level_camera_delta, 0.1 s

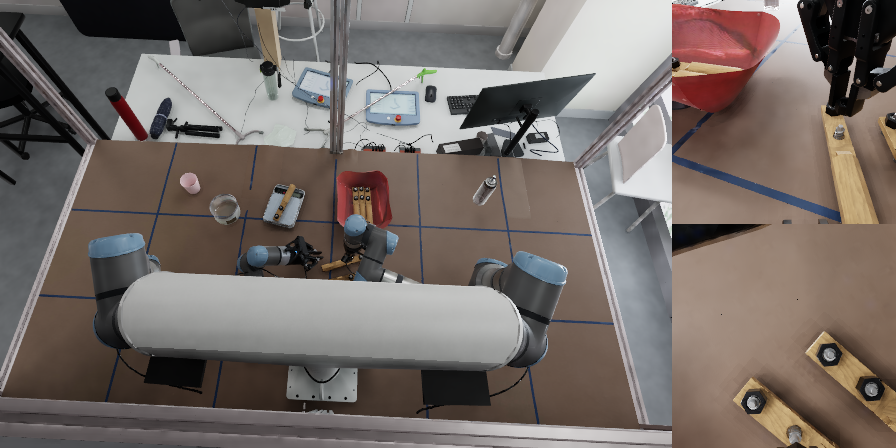R 91 1537 566, 1 100 0, -55 0 -83, 19. L -45 1561 576, 75 61 24, 30 0 -95, 21. Camera 1609, 1 91 42, 100 -2 0

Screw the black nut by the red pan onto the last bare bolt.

R500499500500438500481 L500500500500500500499
